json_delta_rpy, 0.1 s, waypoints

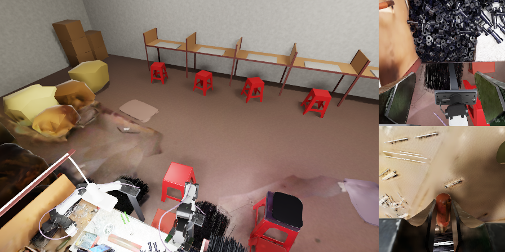R 428 -539 -9, 2 14 -99, 99 -16 0, 20. L 278 351 310, 51 1 -86, -3 -100 -3, 87. Camera 534 513 1500, -69 -28 -67, -38 93 0

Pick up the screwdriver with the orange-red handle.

{"right": {"position": {"x": -9.1, "y": -17.4, "z": 0.9}, "rotation": {"roll": -0.7, "pitch": 1.7, "yaw": 0.3}, "grip": 0.00}, "left": {"position": {"x": -0.1, "y": 0.0, "z": 0.0}}}
